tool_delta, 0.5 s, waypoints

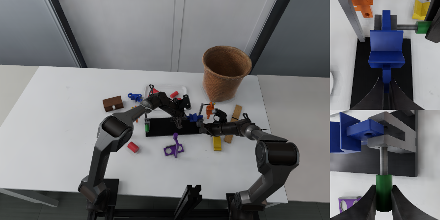R 206 865 460, -59 74 31, 79 61 6, 17. L 115 843 521, 61 79 7, 9 2 -100, 8. Camera 937, 1 83 56, 100 -2 0

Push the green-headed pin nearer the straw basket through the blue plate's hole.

R500500500500500500498 L500502504499500502492
